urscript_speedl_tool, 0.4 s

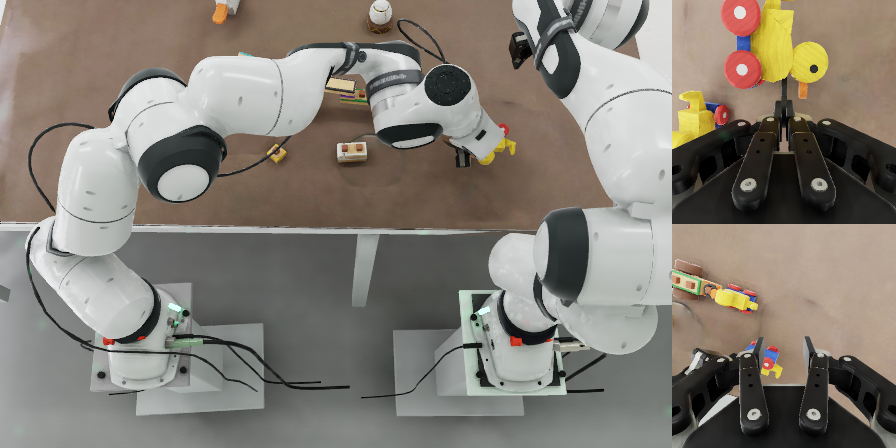R 372 934 707, -14 98 11, 96 11 24, 44. L 270 1079 597, 29 94 20, 0 21 -98, 6. Camera 1153, 0 93 36, 100 0 0

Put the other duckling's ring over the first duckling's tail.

speedl(in_tool([0.023, -0.134, 0.009, 0.27, 0.06, 0.33]), a=5) # right
rq_move(125) # right
speedl(in_tool([-0.084, -0.052, -0.061, -0.24, 0.18, -0.30]), a=5) # left
rq_move(254) # left
